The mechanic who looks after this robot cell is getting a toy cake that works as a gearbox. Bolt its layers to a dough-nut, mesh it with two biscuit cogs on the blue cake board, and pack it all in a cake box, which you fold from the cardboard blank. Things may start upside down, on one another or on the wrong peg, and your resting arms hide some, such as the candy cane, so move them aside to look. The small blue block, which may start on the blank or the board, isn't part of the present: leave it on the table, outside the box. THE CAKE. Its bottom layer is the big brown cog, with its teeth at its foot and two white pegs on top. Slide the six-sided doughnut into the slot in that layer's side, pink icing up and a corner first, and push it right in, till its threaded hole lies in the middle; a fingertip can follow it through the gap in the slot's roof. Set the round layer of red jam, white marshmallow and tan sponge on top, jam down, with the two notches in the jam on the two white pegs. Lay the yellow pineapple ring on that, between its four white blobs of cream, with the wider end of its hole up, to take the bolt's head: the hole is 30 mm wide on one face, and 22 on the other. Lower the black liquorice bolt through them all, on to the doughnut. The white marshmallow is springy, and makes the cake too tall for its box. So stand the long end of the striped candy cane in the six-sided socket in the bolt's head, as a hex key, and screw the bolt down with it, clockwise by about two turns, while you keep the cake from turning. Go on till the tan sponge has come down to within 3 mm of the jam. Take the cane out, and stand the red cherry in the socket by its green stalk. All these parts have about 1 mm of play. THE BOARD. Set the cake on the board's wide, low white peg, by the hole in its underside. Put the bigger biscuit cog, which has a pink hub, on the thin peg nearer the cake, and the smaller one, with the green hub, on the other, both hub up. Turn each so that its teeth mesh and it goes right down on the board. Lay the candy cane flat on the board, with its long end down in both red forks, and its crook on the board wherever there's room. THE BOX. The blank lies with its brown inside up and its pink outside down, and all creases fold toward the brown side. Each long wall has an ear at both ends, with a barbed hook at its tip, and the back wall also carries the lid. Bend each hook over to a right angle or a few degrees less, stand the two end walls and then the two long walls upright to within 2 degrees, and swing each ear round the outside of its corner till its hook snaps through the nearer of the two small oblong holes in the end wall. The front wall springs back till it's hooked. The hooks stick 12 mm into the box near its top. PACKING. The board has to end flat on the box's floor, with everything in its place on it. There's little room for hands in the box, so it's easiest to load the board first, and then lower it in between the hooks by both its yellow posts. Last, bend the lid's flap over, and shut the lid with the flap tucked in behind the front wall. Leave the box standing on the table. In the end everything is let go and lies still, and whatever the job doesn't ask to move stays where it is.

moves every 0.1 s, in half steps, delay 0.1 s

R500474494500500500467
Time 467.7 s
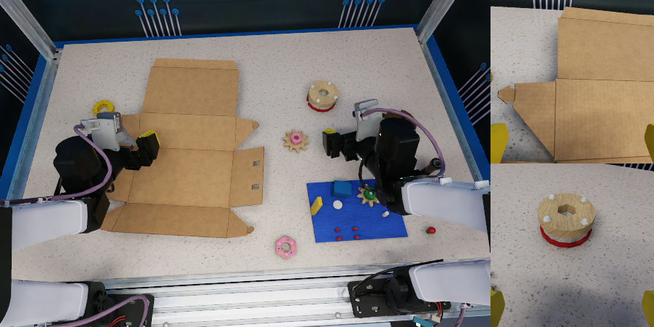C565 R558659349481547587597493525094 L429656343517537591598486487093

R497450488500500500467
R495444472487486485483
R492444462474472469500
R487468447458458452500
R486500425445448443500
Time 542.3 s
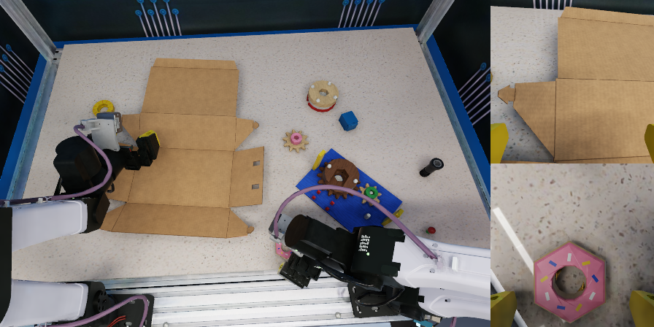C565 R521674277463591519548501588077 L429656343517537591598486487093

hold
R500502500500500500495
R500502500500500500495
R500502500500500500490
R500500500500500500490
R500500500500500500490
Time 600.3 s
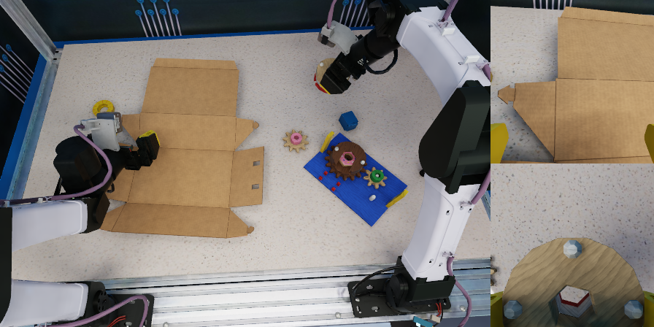C565 R549646377465590526558499582080 L429656343517537591598486487093

R545444352496582496500
R551464359500588496500
R552482373508592498500
R552488389514594497500
R544520428518576497500
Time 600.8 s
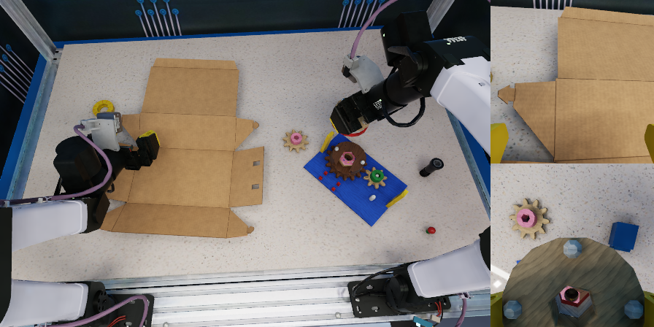C565 R554640339480594528588505548080 L429656343517537591598486487093

R538546460518558497500
R530554498518538497500
R521542521520526497500
R514510537526518497500
R510496540526514497500
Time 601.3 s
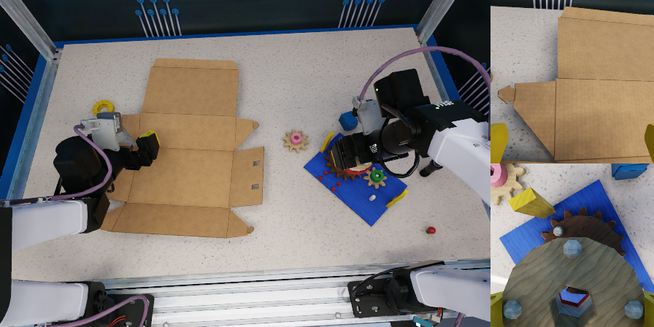C565 R558654327488595529597504525080 L429656343517537591598486487093

R510492534522512497500
R511496527520510495500
R513494523516510495500
R513488521516508495500
R513482521514508495500
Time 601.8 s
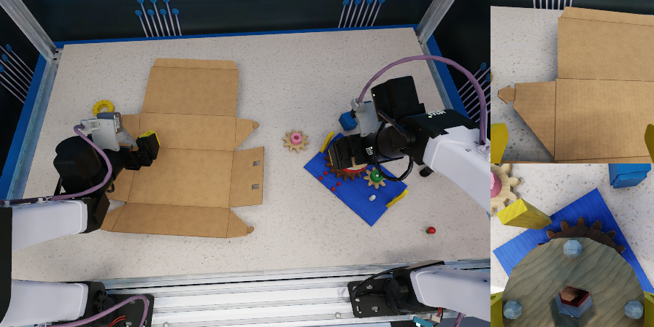C565 R558656329488593534597504524080 L429656343517537591598486487093

R513484521514508495500
R515484519512508495500
R515484517512508495500
R515484517512508495500
R515484517512508495500
R515484517512508495500
R515484517512508495500
R515484517512508495500
R513486515512508495500
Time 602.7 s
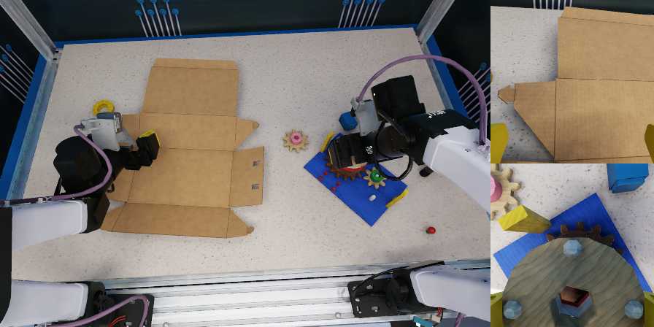C565 R558656330488593535597503524080 L429656343517537591598486487093

R511486511510508495500
R506488508508506498500
R506488504506504498500
R504488504
R504490502
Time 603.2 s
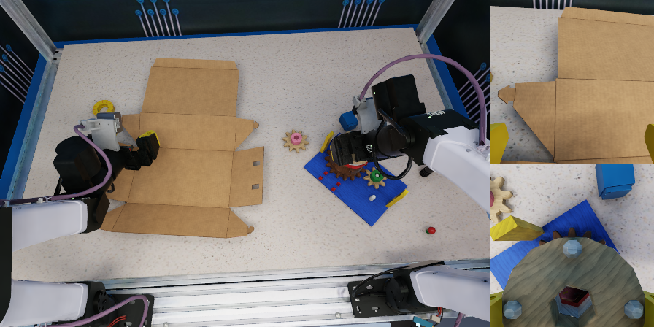C565 R559656331491592538598501521080 L429656343517537591598486487093

R504490502
R502490502
R502488502
R502488502
R502488502
R502488502
R502488502
R502490502
R502492502
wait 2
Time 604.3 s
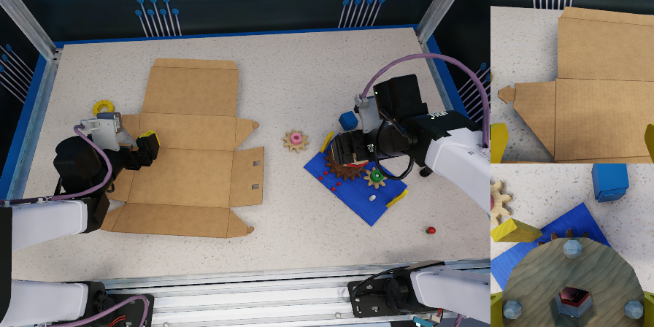C565 R559655331491591540598500521080 L429656343517537591598486487093

hold
R498506500
R498514500
R496520500
R494522500
R494516502
R494510504
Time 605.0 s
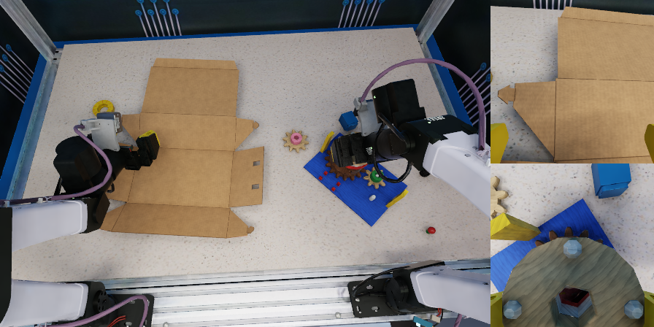C565 R559657331492591540598500520080 L429656343517537591598486487093

R494506504
R494506502
R496506502
R496508500
R496508500
R496508500
R496508500
R496508500
R498508500
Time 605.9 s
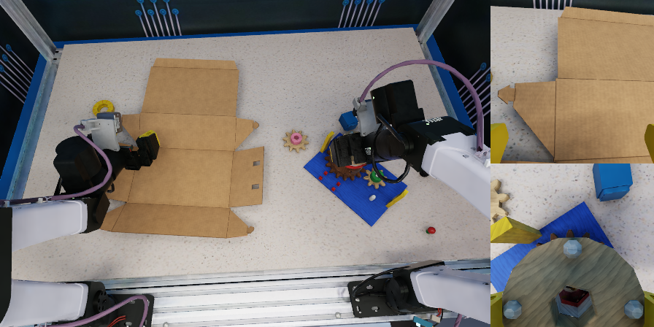C565 R559657331492591541598500520080 L429656343517537591598486487093

R500508500
R500508500
R500508498
R500508498
R500508498
R500508498
R500508500
R500508500
R500506500
hold
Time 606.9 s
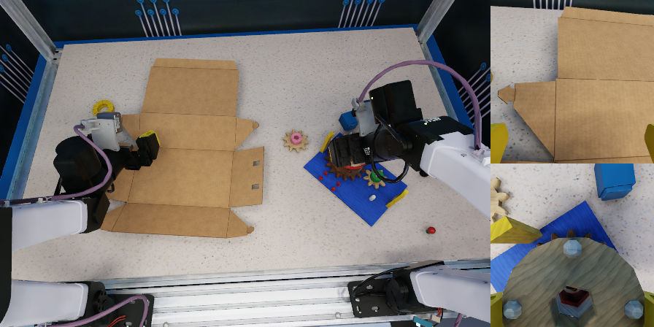C565 R559658331492591540598500520080 L429656343517537591598486487093

hold
R498504498
R498504498
R498504498
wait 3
R500506498
R500512498
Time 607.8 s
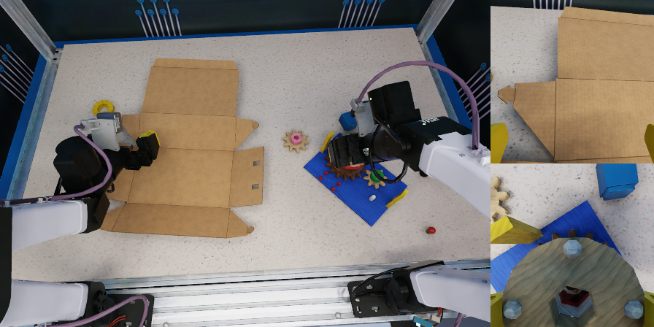C565 R558658331491591540598500521080 L429656343517537591598486487093

R500518500
R500514502
R500508500
hold
R500504500
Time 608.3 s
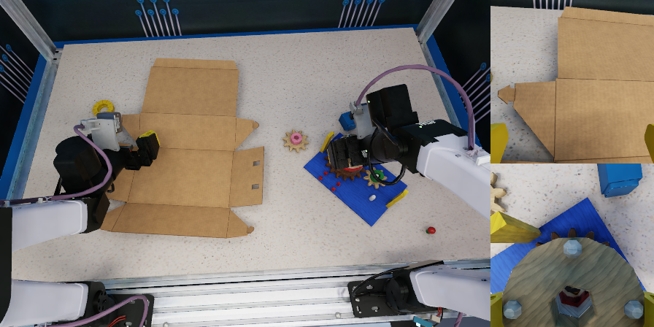C565 R558660331492591540598500521080 L429656343517537591598486487093

R500504500
R500504500
R500504500
R500504500
R500504500
R500504498
R500504498
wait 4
R502502498498500500514
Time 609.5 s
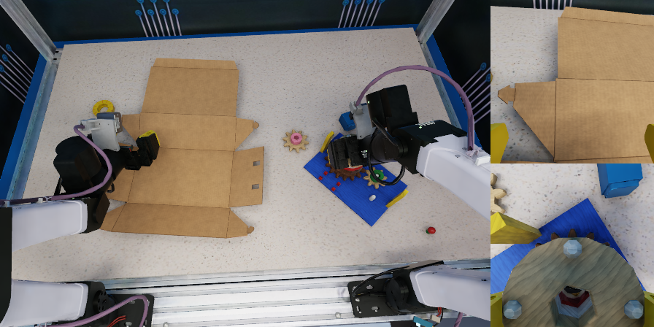C565 R558660331492591541598500521080 L429656343517537591598486487093

R502502498498500500514
R502502498498500500510
hold
R500496498
R502496498
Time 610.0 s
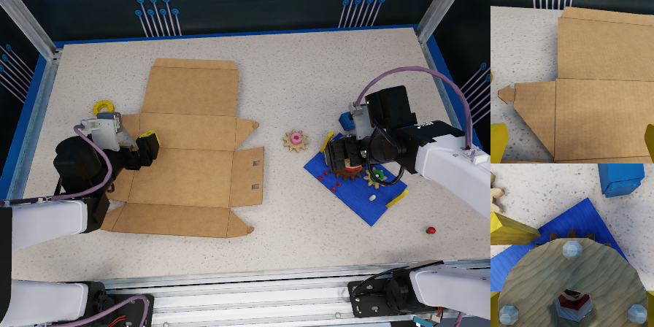C565 R558661331492591540598500521092 L429656343517537591598486487093

R502496498
R502496496
R502496496
R502496496
R502496496
R502496496
R502496496
R502496496
R502496496
R502496496
R502496498
R502496496
R500496498
R502496496
R502496496
R502496498
R500496496
R500496496
R502496498
R502496496
R502496496
R502496496
R502496496
R502496496
R500496498
R500468498 L492474506500500500481
R500440498 L487450513500500500481
R524412499500510502500 L456450542487518515489
R550396497500520502500 L429462570474538531500
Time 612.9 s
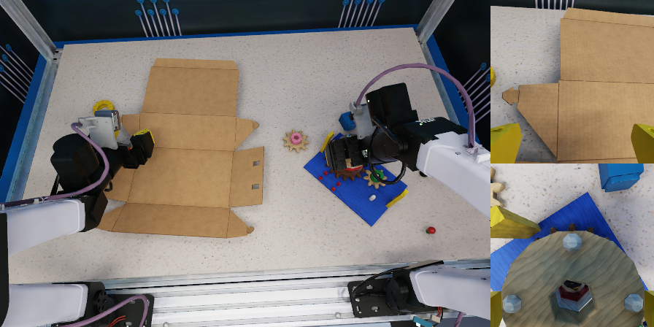C565 R559658331492592538598500520092 L427653344517538591598487488075

R595416483492540502500 L408508585462554540500
R631444469484556501500 L412566577448566539500
R648474458478566503500 L427618560445574527500
R648488456478568503500 L436626549453576514500
R644500463482568505500 L459608528464568504500
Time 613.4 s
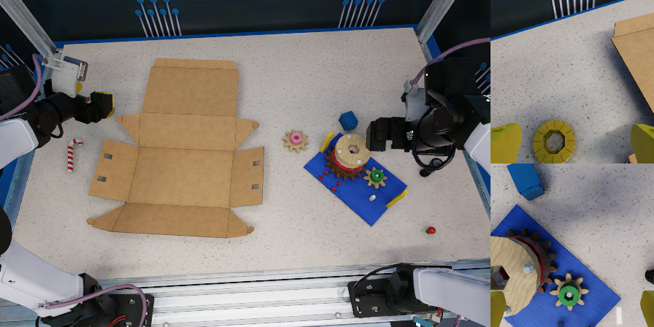C565 R580646329503594535599501489092 L402650369525555579594507465074

R643512469482568505500 L479588511474556497500
R613548478484554505500 L507568488482542493500
R585572486488540503500 L519556481486528491500
R546556496494520500500 L523550477489518489500
R526534503500510498500 L517546483491512488500
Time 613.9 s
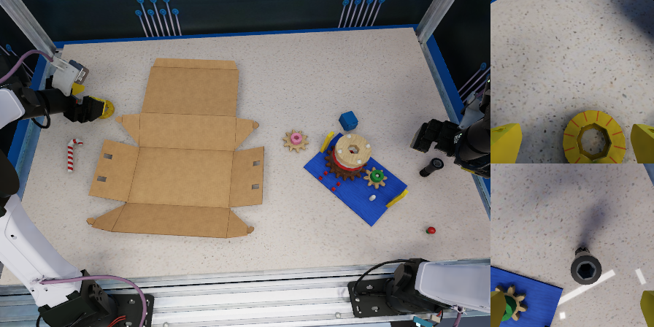C565 R603653323510597521588501453092 L395663375540565565582506444074

R516510509504506496500 L515536485493510488500
R514504509504504496500 L513530487494508490500
R512506503 L511524487494506490500
R512506501 L511522487494506490500
R512506501 L511522487494506490500
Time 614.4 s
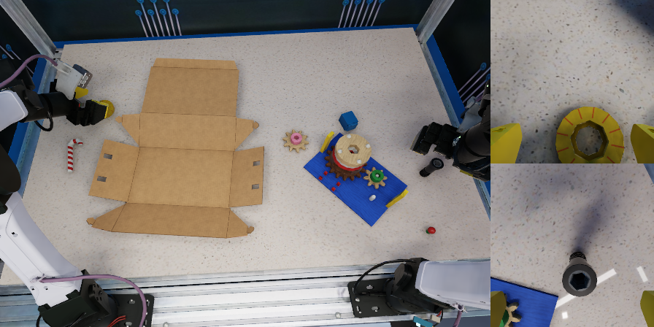C565 R605655324511597522587501452092 L396666374541565564581505442074

R512506501 L511520487494506490500
R512506501 L511522487494506490500
R510506501 L511522487494506490500
R512506501 L511520487493506488500
R510506499 L511522487493506488500
R508506500 L511520487493506488500
R508508500 L511522487494504490500
R508508500 L511522487494504490500
R508508500 L509522488494504490500
R508508498 L509522488494504490500
R508508498 L509522488494504490500
R506506498 L509522488494504490500
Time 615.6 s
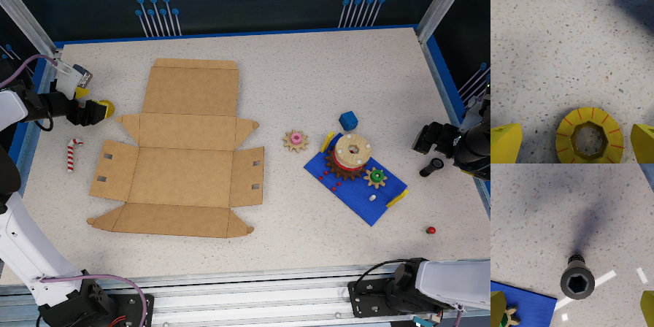C565 R605655324512597522587501451092 L396666374542565564581505441074

R504504500 L511522487494504490500
R504504500 L509520488494504490500
R504504500 L507516490494504492500
R504504500 L505512490496504494500
R504506500 L505510490496502494500
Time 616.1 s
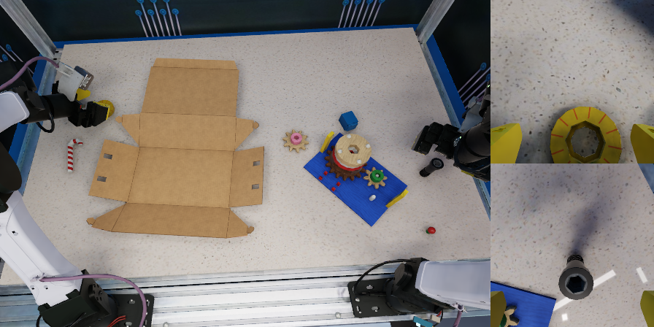C565 R605655324512597522587500451092 L396667374544565563580503441074

R504504500 L505508490496502494500
R504504500 L505508490494502494500
L505510490494502494500
L505510490494502494500
L505508490496502494500
L505508490496502494500
L505508490494502494500
L503510490494502494500
L503510490494502494500
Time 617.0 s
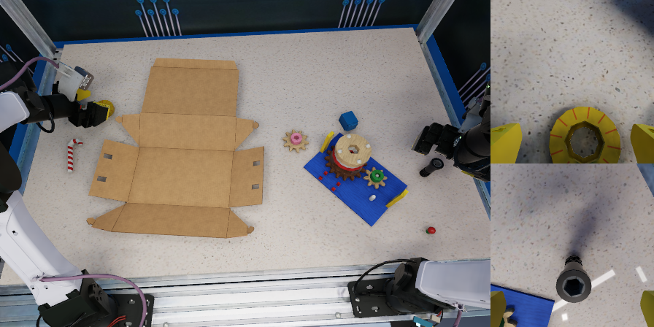C565 R606656324512597522587500450092 L397667374544564563580503440074

L504510492496502494500
L504508492496502494500
L506508492496502494500
L506508492496502496500
L504508492496502496500
L504508492496502496500
L506508492496502496500
L504508492496502496500
L504508492496502496500
L504508492494502496500
L506508492494502496500
L504508492496502494500
L504508492496502496500
L504508492496502496500
L504508492496502496500
L504508492496502496500
L504508492496502496500
L504508492496500496500
L504508494496500496500
L504504496
L504504496
L504510494496504496500
L504516494496508496500
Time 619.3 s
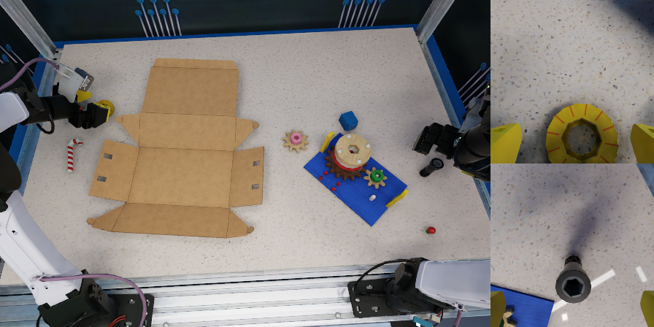C565 R606656324512597522587500450092 L397668373545565562580502440074

L504520492498510498500
L502510496500508500500
hold
L502492502
L500492504
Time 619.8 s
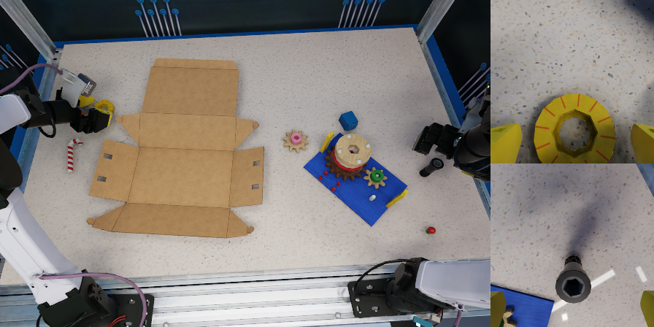C565 R606656324512597522587500450092 L397671372548565559577500437074

L500492504
L500492504
L500496502
L500496502
L500496502
L500496502
L500496502
L500496502
L500496502
L500496502
L500496502
hold
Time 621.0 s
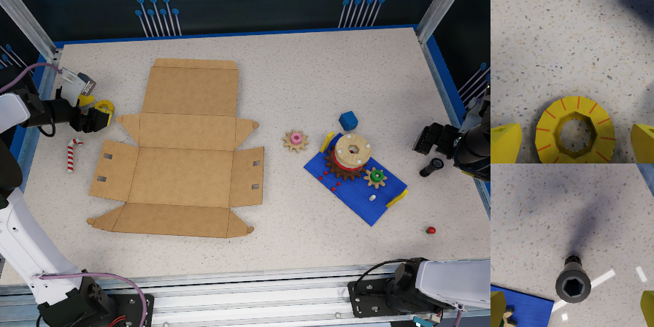C565 R606656324512597522587500450092 L397671372548565559577500436074

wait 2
L500504500
L500510502
L500516502
L500522502
L500518502
L498510504
L498506504
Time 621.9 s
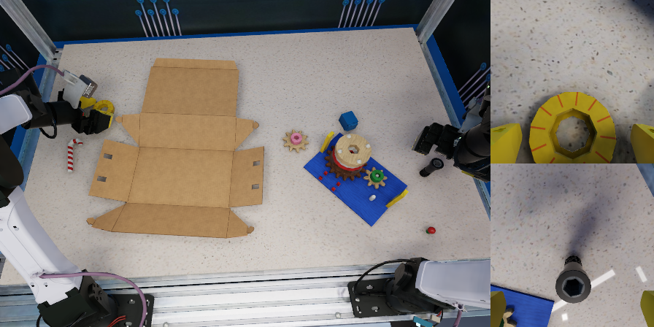C565 R606656324512597522587500450092 L397673372549565558577499436074

L498504504
L498504504
L498504504
L498504504
L498504504
L498504504
L500506502
L502506500
L502508498
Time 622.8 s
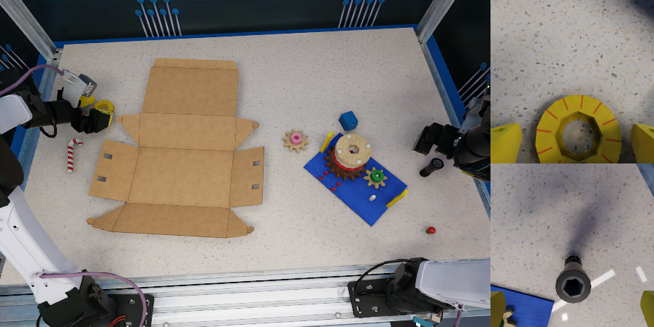C565 R606656324512597522587500450092 L397673372548565559577501436074

L502508496
L502508496
L504508496
L502508496
L502508496
L504508496
L504508496
L502508496
L502508496
L502508496
L502508496
L504508496
L504506496
L504506496
L502506496
L502506496
L504506496
L502506496
L504506496
L504506496
L502506496
L502504496
L504504496
L504506496
L502506496
L502506496
L504506496
L502504496
L502504496
L504504496
L504504496
L502504496
L502504496
L502504496
L502504496
L504504496
L504504496
L502504496
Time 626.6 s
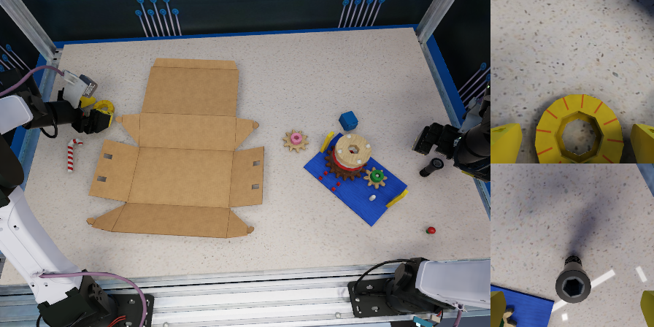C565 R606656324512597522587500450092 L397673373548565559577501436074

hold
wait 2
L502502498498500498495
L502500500498500498495
L500500500500500498490
L500500500500500500490
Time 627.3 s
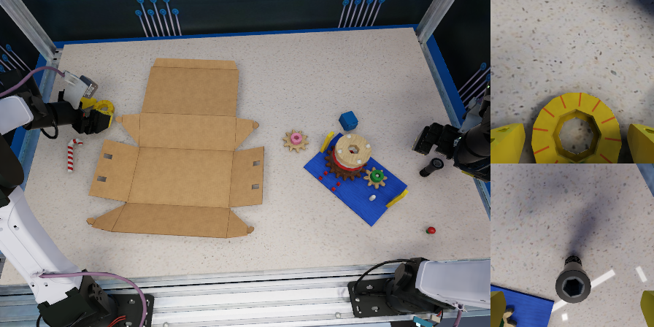C565 R606656324512597522587500450092 L397674372549565559577500436068

L500500500500500500490
L500500500498500500490
L500500500498500500490
L500500500498500500490
L500500500498500500495
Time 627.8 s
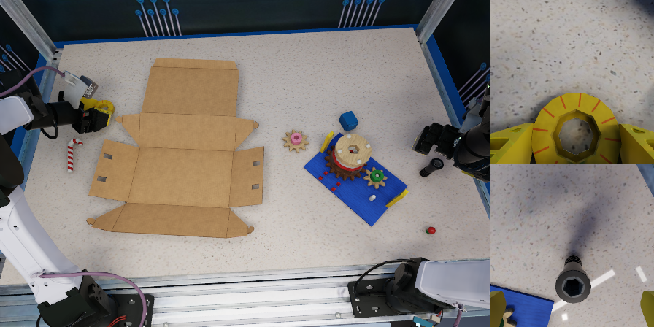C565 R606656324512597522587500450092 L397674372549565559577500436056

L500500500500500500495
L500500500498500500495
L500500500500500500505
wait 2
L500470500
L500440500
L504396498
L506352500
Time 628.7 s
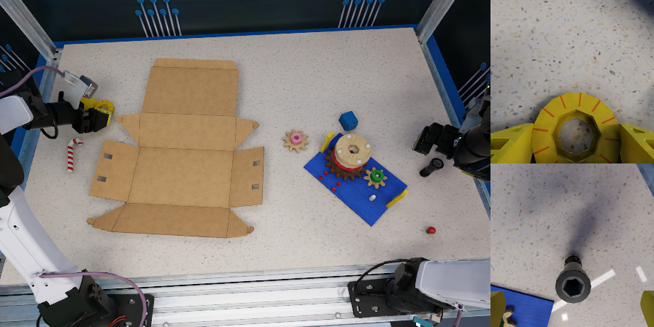C565 R606656324512597522587500450092 L397673372549565558577498436055

L540340494502498504500
L573344484504498508500
L619380470499496510500
L654428456491496510500
L662460452485492511500
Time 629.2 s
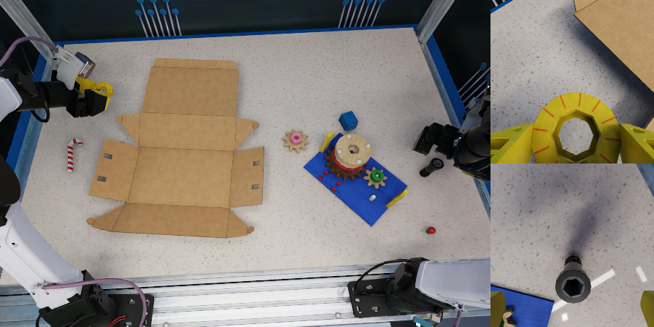C565 R606656324512597522587500450092 L409653369550565557575500434055

L650464460489486515500
L637452471497482518500
L631440477503480518500
L631438481505478518500
L631440481505478516500
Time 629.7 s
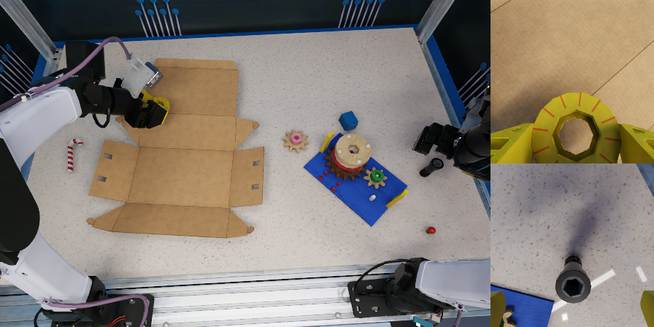C565 R606656324512597522587500450092 L446652358548576545572496431055

L629446479505476516500
L629446477505476514500
L629440481510474509500
L632436487514472503500
L632446487516470499500
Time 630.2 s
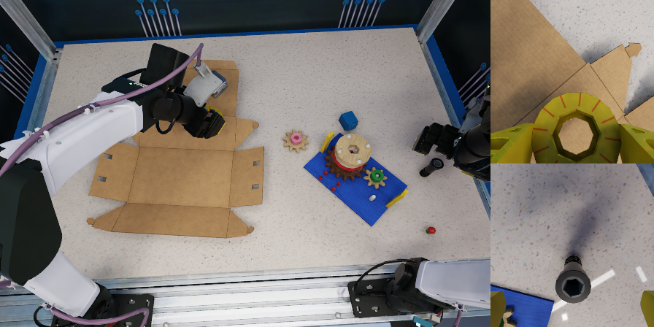C565 R606656324512597522587500450092 L479650349542581542572499430055

L634456489518470495500
L638468493518470493500
L644470497521468489500
L650462502525468485500
L652454504529468483500
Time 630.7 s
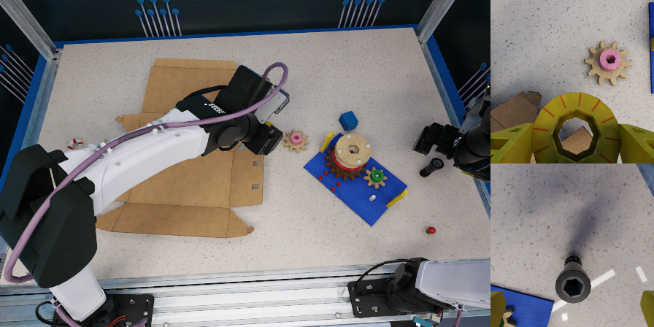C565 R606656324512597522587500450092 L510650339540580544574500433055

L654448504529470481500
L654448504529470481500
L652450500527470479500
L648456497525470481500
L610466496521470485500
